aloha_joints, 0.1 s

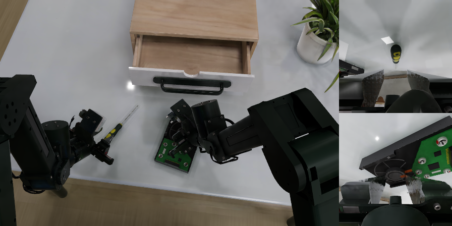R joints 27 139 66 18 -6 -16, 408 -12 36, 40 38 -83, -69 72 0, 38. L joints 5 141 35 63 26 23, 375 210 51, 66 -39 -64, 51 86 0, 40. Camera 81 12 817, 44 3 -90, 9 -100 1
[0.084, 2.461, 0.619, 1.093, 0.457, 0.408, 0.47, 0.464, 2.431, 1.149, 0.308, -0.109, -0.287, 0.45]

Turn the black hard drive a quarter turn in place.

[0.084, 2.461, 0.619, 1.093, 0.457, 0.408, 0.47, 0.496, 2.416, 1.103, 0.351, 0.015, -0.087, 0.24]
